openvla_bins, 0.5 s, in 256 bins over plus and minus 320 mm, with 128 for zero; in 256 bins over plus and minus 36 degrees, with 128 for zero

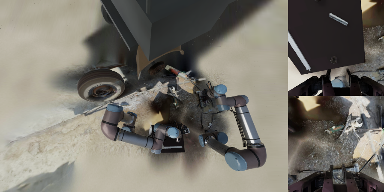R 569 19 1205, -1 23 97, 8 -97 23, 24. L 339 356 1140, 44 31 84, 23 -95 23, 40. Camera 1480, 0 -23 -97

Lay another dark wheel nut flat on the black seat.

128 128 128 128 128 128 70 127 77 158 115 138 79 116
